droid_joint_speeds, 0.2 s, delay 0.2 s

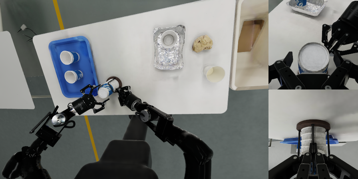R joints 38 1 -8 61 56 2 4, 275 104 71, 27 77 -57, -94 34 0, 6. L joints -16 45 -33 -99 -38 11 20, 293 148 152, 35 -71 -62, -90 -44 0, 85. Camera 502 -159 753, -30 22 -93, -6 -97 -22

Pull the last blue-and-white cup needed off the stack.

[0.01, 0.00, -0.01, 0.00, 0.01, 0.01, 0.00, 1.00, -0.01, 0.05, -0.02, -0.07, -0.04, 0.04, 0.00, 0.33]
